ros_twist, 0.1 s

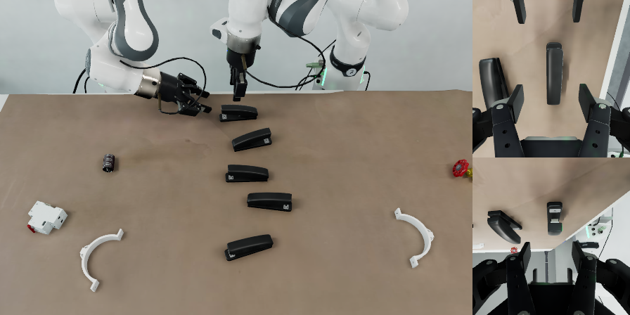R 267 -86 91, -11 83 -55, -99 -11 3, 58. L 256 -3 126, 0 -10 -100, -100 -10 1, 64. Camera 1038 -34 891, -58 3 -81, 3 100 2

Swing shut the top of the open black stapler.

right_twist: {linear: {x: 0.003, y: -0.069, z: 0.103}, angular: {x: -0.45, y: -0.06, z: -0.03}}
right_gripper: {position: 0.067}
left_twist: {linear: {x: -0.007, y: 0.096, z: 0.059}, angular: {x: 0.00, y: 0.00, z: 0.00}}
left_gripper: {position: 0.067}
